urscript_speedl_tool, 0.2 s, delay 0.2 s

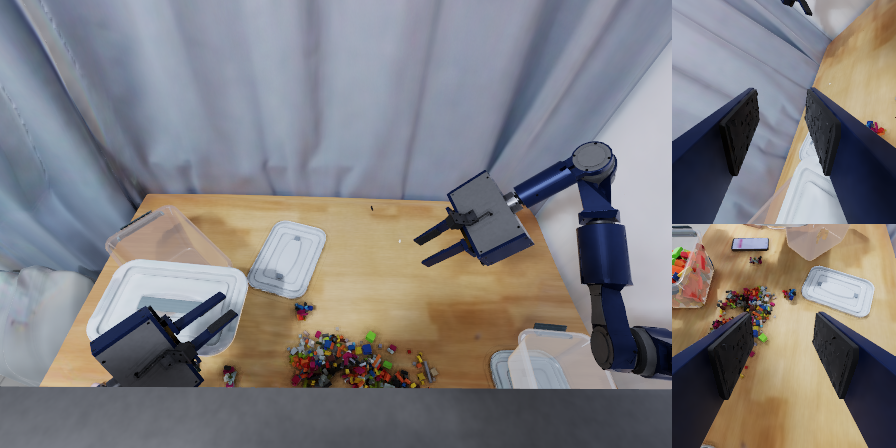R 187 536 360, -70 70 -10, -14 0 99, 45. L -194 537 236, 68 7 73, 36 84 -41, 34. Base. Camera 823, 1 78 62, 100 -1 0

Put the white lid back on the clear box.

speedl(in_tool([0.000, 0.000, 0.000, 0.00, 0.00, 0.00]), a=5) # right
rq_move(122) # right
speedl(in_tool([-0.036, -0.002, -0.241, 0.41, -1.03, 1.07]), a=5) # left
rq_move(153) # left
set_base([0.000, 0.000, 0.00])
